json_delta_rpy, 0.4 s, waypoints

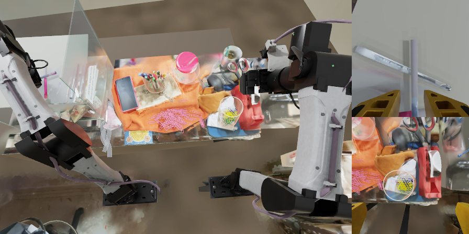R 280 -254 315, 46 1 -89, 2 -100 0, 94. L 368 493 286, 23 48 -85, 85 33 42, 23. Camera -9 23 798, 38 -2 -93, -7 -100 -1

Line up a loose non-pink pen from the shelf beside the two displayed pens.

{"right": {"position": {"x": 0.0, "y": 0.0, "z": 0.1}}, "left": {"position": {"x": 10.1, "y": 5.0, "z": -20.0}, "rotation": {"roll": -0.2, "pitch": -0.5, "yaw": -0.5}}}
